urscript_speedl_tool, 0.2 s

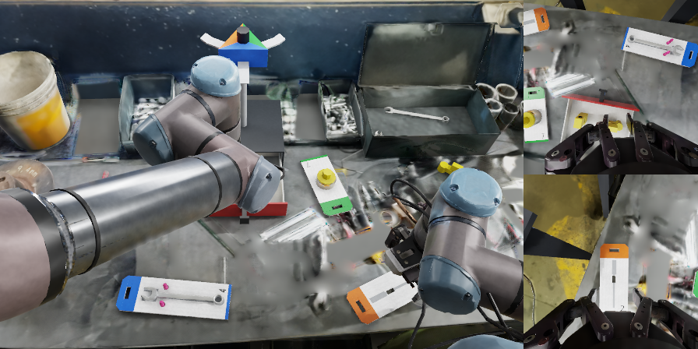R 306 805 343, -1 100 0, -45 0 90, 74. L -56 767 525, 0 100 0, -97 0 -24, 40. Camera 847, 3 81 59, 100 -3 0

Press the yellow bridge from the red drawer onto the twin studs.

speedl(in_tool([0.000, 0.000, 0.000, 0.00, 0.00, 0.00]), a=5) # right
rq_move(37) # right
speedl(in_tool([-0.054, -0.013, 0.007, 0.00, -0.02, 0.30]), a=5) # left
rq_move(139) # left
